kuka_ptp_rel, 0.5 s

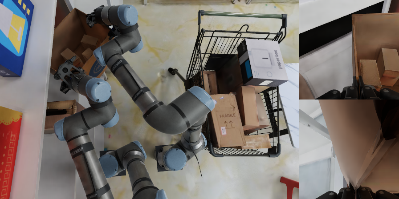R joints -58 -113 -72 -32 108 -193, 728 207 1101, 49 66 -57, -80 60 0, 5. L joints -69 -61 -117 -47 114 -22, 409 307 1101, 46 61 -64, 79 -61 -1, 5. Camera 74 3 1863, 26 -7 -96, -9 -99 5

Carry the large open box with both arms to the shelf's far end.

R: PTP_REL {A1 0.45, A2 -3.06, A3 4.30, A4 -1.90, A5 2.31, A6 -1.37}
R: GRIP(0.0)
L: PTP_REL {A1 -0.64, A2 -1.28, A3 0.42, A4 -0.31, A5 2.63, A6 -2.77}
L: GRIP(0.0)
